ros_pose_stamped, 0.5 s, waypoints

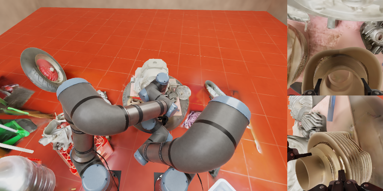R 465 -105 331, 70 -17 -69, -67 16 -72, 0. L 537 -116 346, 21 3 -98, 13 -99 0, 62. Camera -107 -43 1183, 64 3 -77, 4 -100 0
right_pose: {position: {x: 0.4653, y: -0.1052, z: 0.3312}, orientation: {x: -0.570, y: 0.722, z: -0.309, w: 0.243}}
right_gripper: {position: 0.0002}
left_pose: {position: {x: 0.5366, y: -0.1161, z: 0.3456}, orientation: {x: -0.992, y: -0.064, z: -0.107, w: 0.008}}
left_gripper: {position: 0.0623}

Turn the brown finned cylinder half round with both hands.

right_pose: {position: {x: 0.4627, y: -0.1199, z: 0.3266}, orientation: {x: -0.621, y: 0.671, z: -0.299, w: 0.273}}
right_gripper: {position: 0.0001}
left_pose: {position: {x: 0.5377, y: -0.1179, z: 0.3499}, orientation: {x: -0.979, y: -0.179, z: -0.100, w: 0.017}}
left_gripper: {position: 0.0225}
